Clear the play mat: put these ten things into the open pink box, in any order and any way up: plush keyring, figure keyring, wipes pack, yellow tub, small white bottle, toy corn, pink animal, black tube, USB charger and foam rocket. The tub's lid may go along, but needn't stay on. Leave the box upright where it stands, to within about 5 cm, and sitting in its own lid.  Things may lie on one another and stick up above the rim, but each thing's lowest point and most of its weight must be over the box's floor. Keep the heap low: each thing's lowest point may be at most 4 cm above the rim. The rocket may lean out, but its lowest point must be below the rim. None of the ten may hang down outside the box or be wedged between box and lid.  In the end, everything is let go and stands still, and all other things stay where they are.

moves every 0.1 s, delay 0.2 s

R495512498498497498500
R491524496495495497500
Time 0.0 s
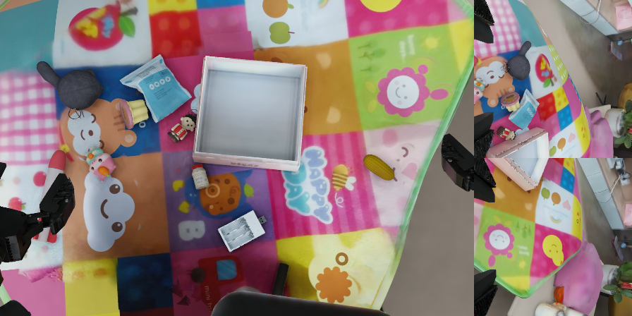C578 R589726313472558577593498535083e602712192 L424725296514557581598501482083e444717179

R483546491487488492488
R477559489482483488488
R474566487479479487474
R473566487478478487479
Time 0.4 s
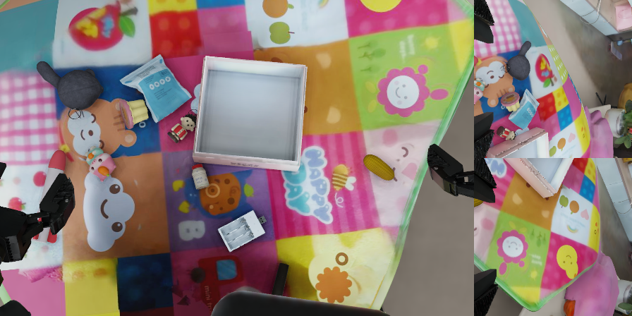C578 R583741310469571563587495549077e610708197 L424725296514557581598501482083e444717179

R476565488479479486481
R475563488481480487489
R480549490486486491495
R486535493491491494500
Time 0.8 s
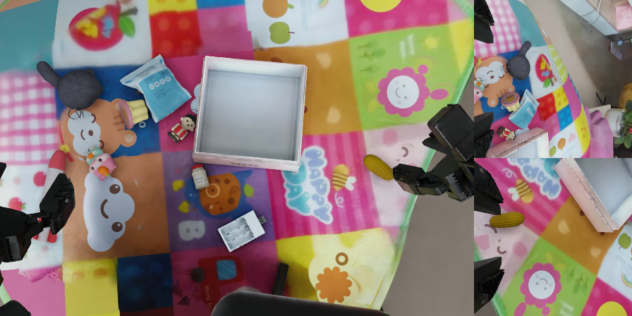C578 R574766306471591531568498573053e622702215 L424725296514557581598501482083e444717179

R494517498496496497500
R498506500
hold
hold
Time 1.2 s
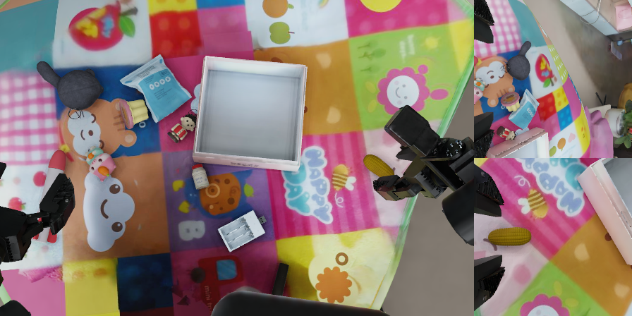C578 R570775304473594521563500578051e622701225 L424725296514557581598501482083e444717179

hold
R498510502
R495520504
R493525503
R493523503
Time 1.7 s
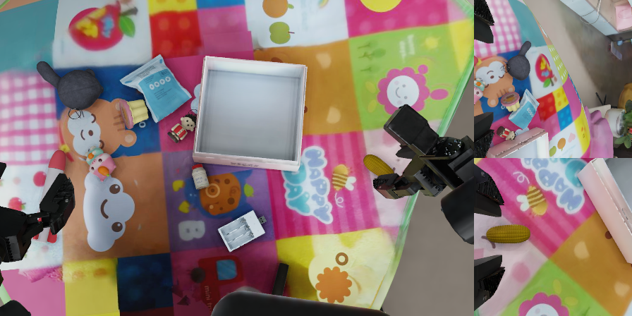C578 R569779305474594521562500578051e621702226 L424725296514557581598501482083e444717179

R495517503
R496513502
R498507502500500500460
R498503501500500500460
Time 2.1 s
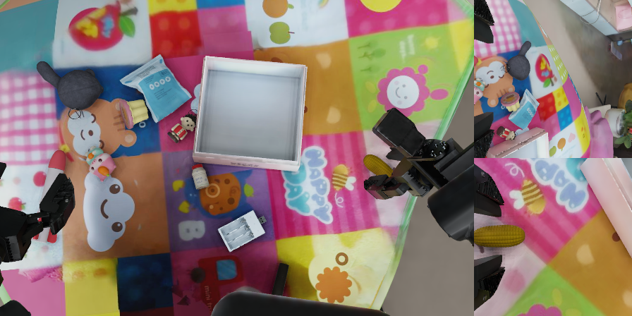C578 R568786306474594521562500578048e618705226 L424725296514557581598501482083e444717179

R499501501501500500460
R499500500500500501474
R499501499500500501474
R499501499500500500475
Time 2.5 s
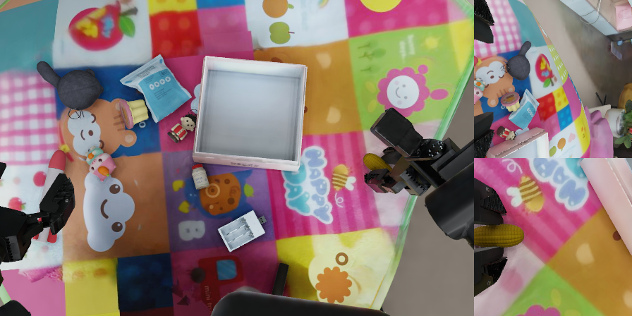C578 R567787307474594522562500578027e617705226 L424725296514557581598501482083e444717179

R499489499
R499477499
R496468503501498501490
R495466506501497501490
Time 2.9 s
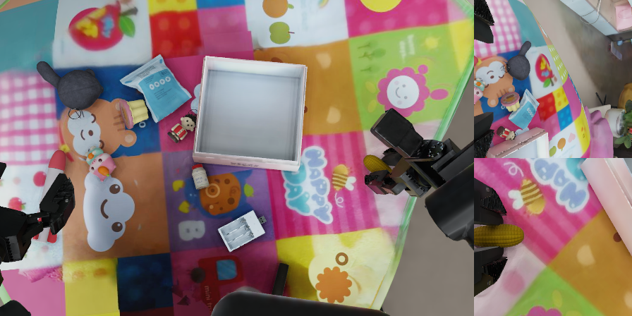C578 R567783305474594521562500578027e618704227 L424725296514557581598501482083e444717179

R496479504
R498492503
hold
hold
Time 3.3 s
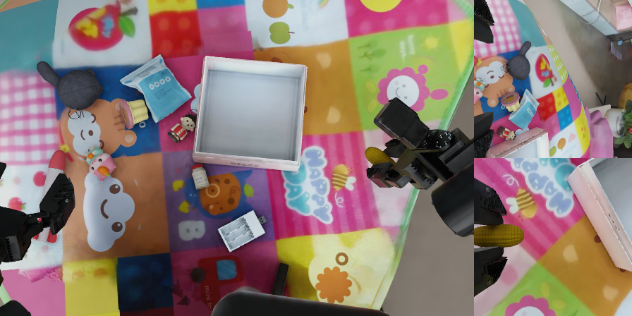C578 R566775307473594521561500580027e620702230 L424725296514557581598501482083e444717179

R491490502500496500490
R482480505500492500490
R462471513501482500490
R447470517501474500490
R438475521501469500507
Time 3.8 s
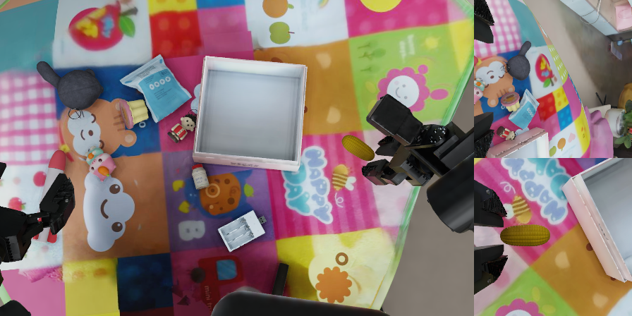C578 R558769308470594516551501586006e619699238 L424725296514557581598501482083e444717179

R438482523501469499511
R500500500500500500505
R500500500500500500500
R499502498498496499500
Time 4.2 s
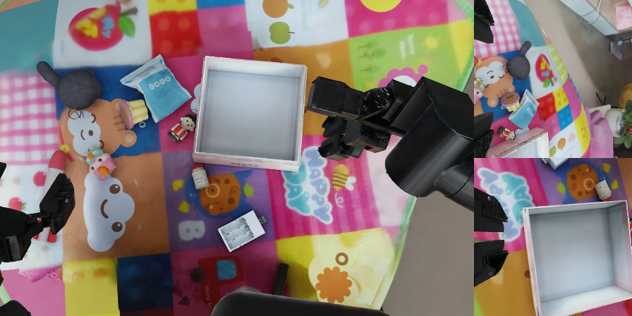C578 R539761314465593509523500597012e614693255 L424725296514557581598501482083e444717179

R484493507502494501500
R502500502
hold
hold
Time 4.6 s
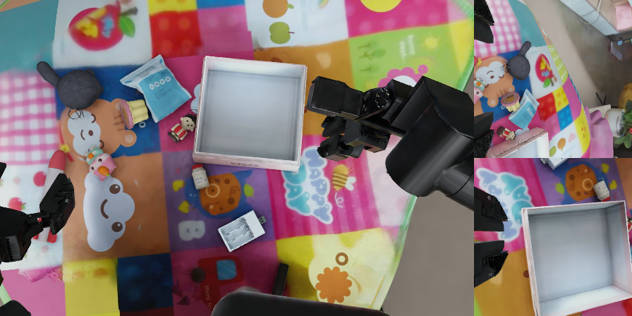C578 R539762314465594506520501598012e615693255 L424725296514557581598501482083e444717179

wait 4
R506507502500505500500
R513513503500510500500
R516518502499518500523
R516518502499524500523
R516519501499526500534
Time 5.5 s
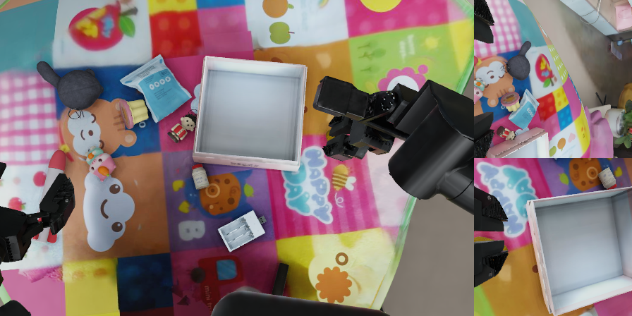C578 R545767316469594513538499592022e612698250 L424725296514557581598501482083e444717179

R516519502500526500523
R516518502500521500515
R515517501499516501506
R510509501499509501500
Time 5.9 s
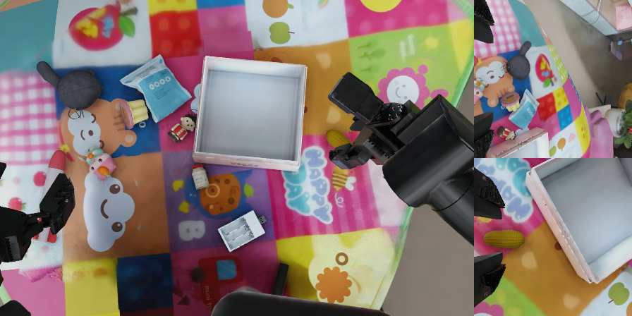C578 R550774316474594522563499578049e607706243 L424725296514557581598501482083e444717179

R502503500
hold
hold
hold
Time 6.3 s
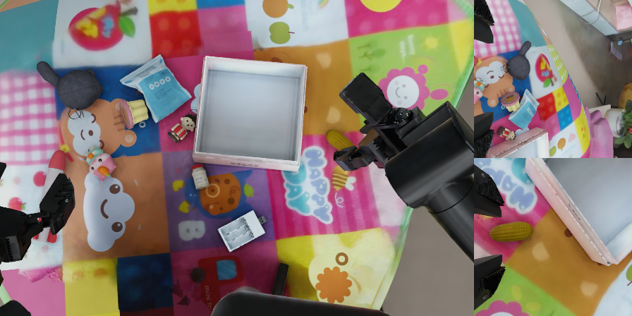C578 R553776317476594523569499572050e605709240 L424725296514557581598501482083e444717179

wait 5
R496509501500494500500
R493518502500489500500
R495523502500492499500
R496523503500497499500
R496519503
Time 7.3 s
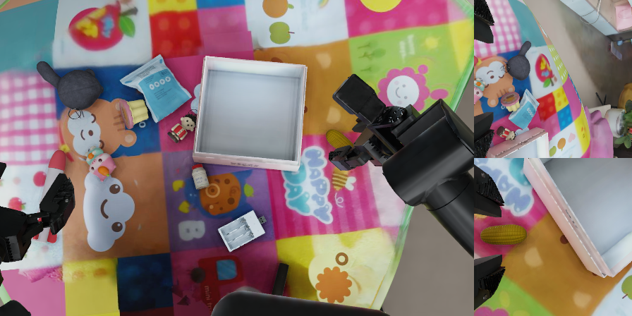C578 R550781318473594521562500579050e605708241 L424725296514557581598501482083e444717179

R497514502
R499507502500500499460
R500503501500500499460
R501501501500500499460
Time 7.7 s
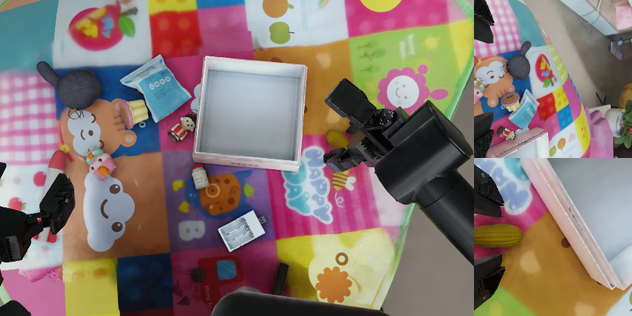C578 R549787319473594521561500579044e603709242 L424725296514557581598501482083e444717179

R501502500500500500473
R501502499500500500474
R501502499500500500474
R501502498
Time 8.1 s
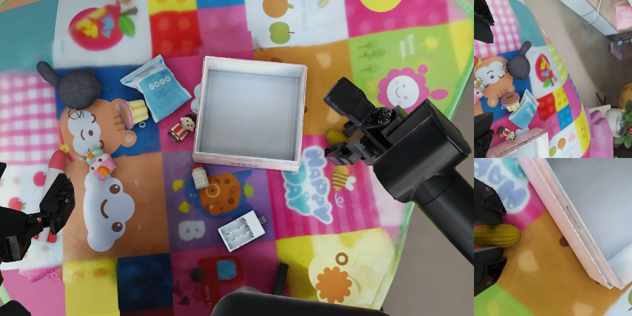C578 R549786319473594521561500579028e603709242 L424725296514557581598501482083e444717179

R501502498
R501502498
R501502498
R501502498
R501502498
R501502498
R501502498
R501502498
R501491498
R501480498
R498471501500499500490
R496467504501497500490
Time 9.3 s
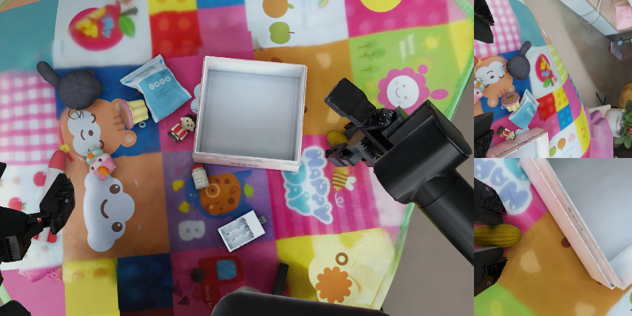C578 R549784318474594520562500579027e603708242 L424725296514557581598501482083e444717179

R497479504
R498491503
hold
hold
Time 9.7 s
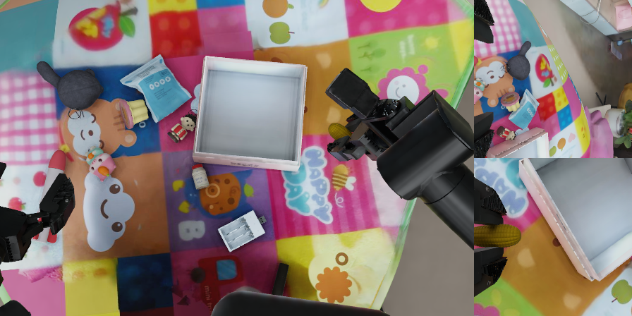C578 R548776319474594521560499580027e605706245 L424725296514557581598501482083e444717179

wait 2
R495488501500496500490
R490478501500493500490
R475466505501482500490
R462461504501472500490
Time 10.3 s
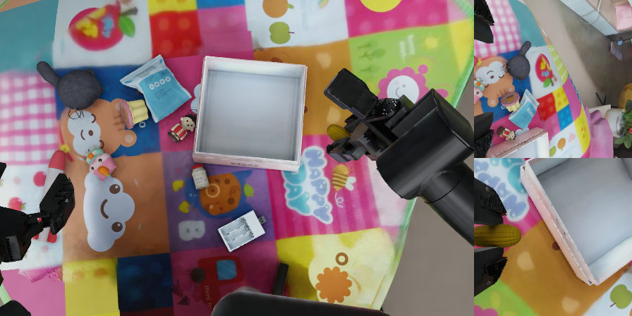C578 R546772319472594519556500583027e606703250 L424725296514557581598501482083e444717179

R455466507502466500490
R454476506502465500490
R460492504501468499490
R463502506501471498490
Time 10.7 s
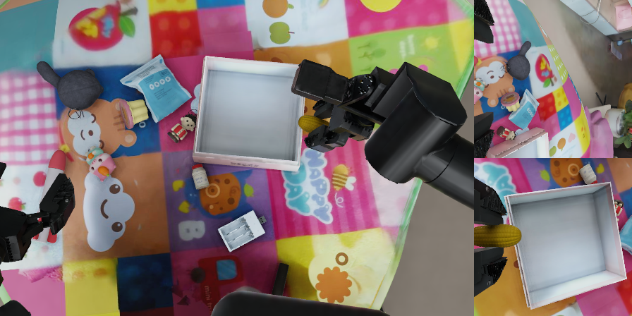C578 R529759319465594505515500599027e606692263 L424725296514557581598501482083e444717179

R473523504500479499490
R483537504500487499490
R497543500500495499490
R499539498
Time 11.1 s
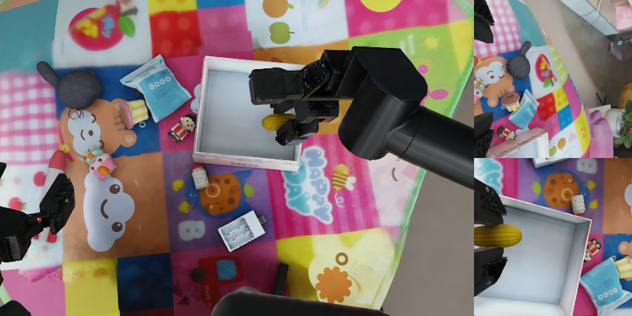C578 R517765321466594495483499599027e599688270 L424725296514557581598501482083e444717179

R501531499
R499524499
R499517500
R500514500
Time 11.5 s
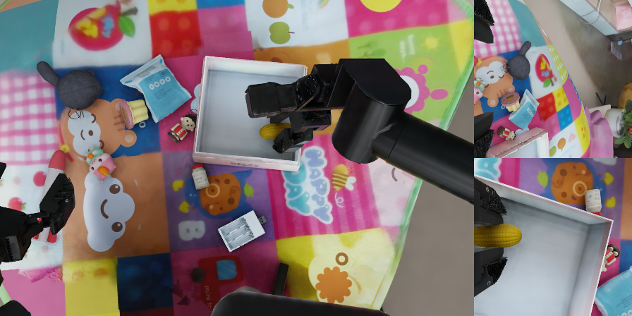C578 R517778321466594495482499598027e596692269 L424725296514557581598501482083e444717179

R500507500500500500514
R499502500500500500513
R499500500500500500511
R499500500500500500505
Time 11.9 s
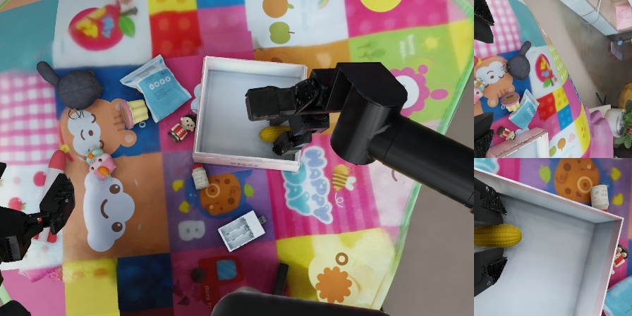C578 R517781321466594495482499598036e595694268 L424725296514557581598501482083e444717179

hold
hold
hold
R503490501
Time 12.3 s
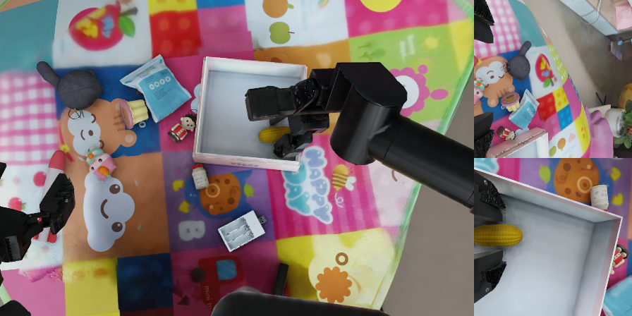C578 R517781321466594495482499598039e596693268 L424725296514557581598501482083e444717179

R507479501
R513461505
R517450506
R509454495502497499506
R499465482502493497506
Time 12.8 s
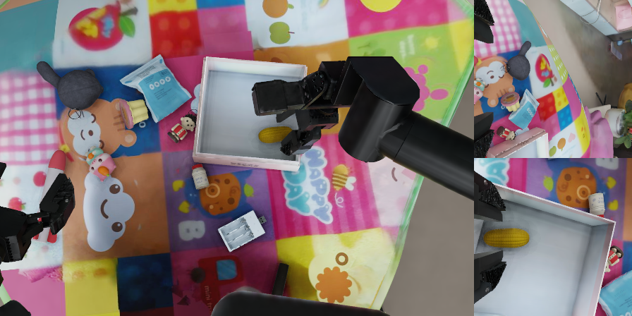C578 R522769321467594494482500598039e600690269 L424725296514557581598501482083e444717179

R484483457502488495520
R477495443503486493517
R470508431502484493523
R468514432502485494516
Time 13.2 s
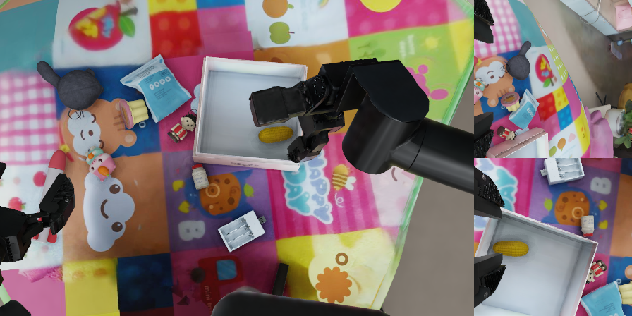C578 R519760308475597494471498596054e601687270 L424725296514557581598501482083e444717179

R471522436501488495510
R473527439500490495500
R482526454500494497500
R488522467500497499500
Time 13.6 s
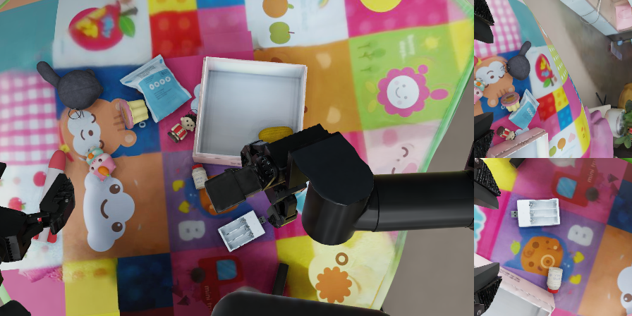C578 R506767284483598493455499589070e593692270 L424725296514557581598501482083e444717179

R496512485
R498504493
hold
hold
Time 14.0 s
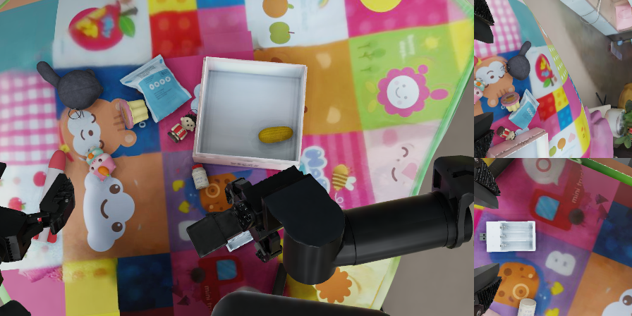C578 R504773275485599492452499588070e587697268 L424725296514557581598501482083e444717179

hold
R497511500
R495521499
R496526496
R497525496
R498519497
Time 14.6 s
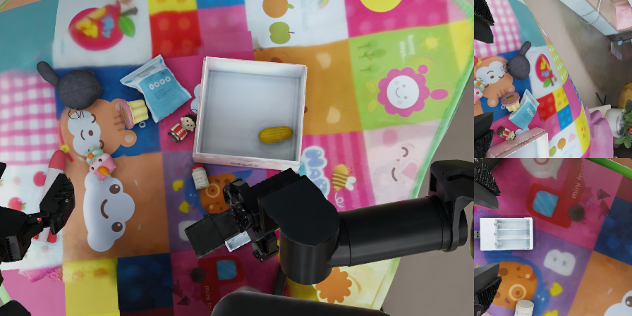C578 R502779275484598493453498588070e586698267 L424725296514557581598501482083e444717179

R499514497
R499508498499500499460
R499504498499500499460
R500501499500500500460
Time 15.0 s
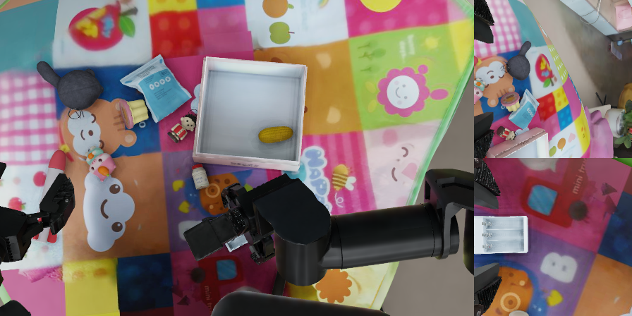C578 R501785275485599493453499588065e585701265 L424725296514557581598501482083e444717179

R501501499500500500460
R501501499500500500460
R501501499500500500460
R501489499
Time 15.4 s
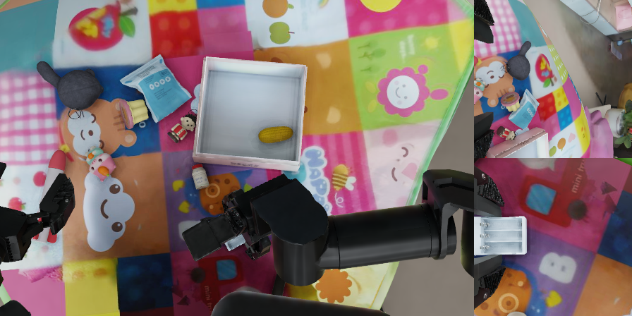C578 R501785275485599493453499588048e585701265 L424725296514557581598501482083e444717179

R501477500
R499470506500498500490
R500469511
R501481510
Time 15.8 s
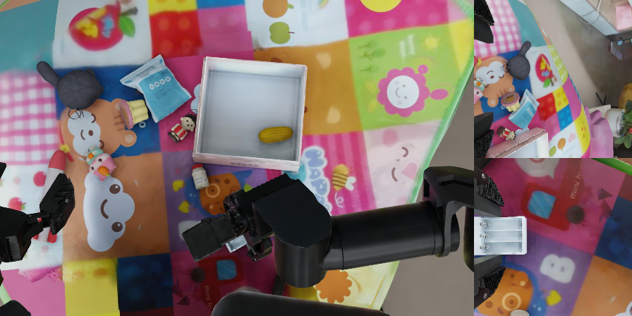C578 R501778274485599492452500588048e585699267 L424725296514557581598501482083e444717179

R499492505
hold
hold
R502490509500497500490
